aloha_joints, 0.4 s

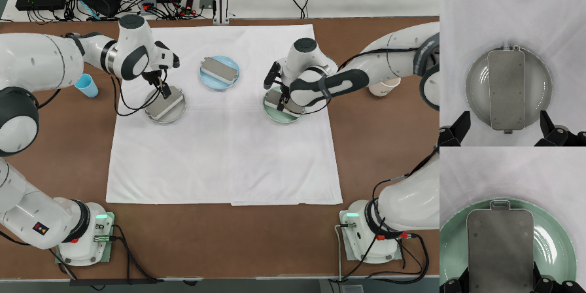R joints -2 29 30 -123 -26 145 -16, 491 -255 25, -1 0 -100, 89 -45 -1, 71. L joints -33 13 4 -124 -1 137 19, 496 266 128, 0 0 -100, -73 -68 0, 89. Camera -95 18 1033, 36 1 -93, -1 -100 -1
[-0.570, 0.234, 0.071, -2.169, -0.020, 2.399, 0.333, 1.00, -0.036, 0.506, 0.517, -2.142, -0.445, 2.531, -0.278, 0.80]

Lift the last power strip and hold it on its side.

[-0.569, 0.241, 0.070, -2.157, -0.021, 2.393, 0.336, 1.00, -0.028, 0.503, 0.500, -2.140, -0.452, 2.540, -0.271, 0.34]
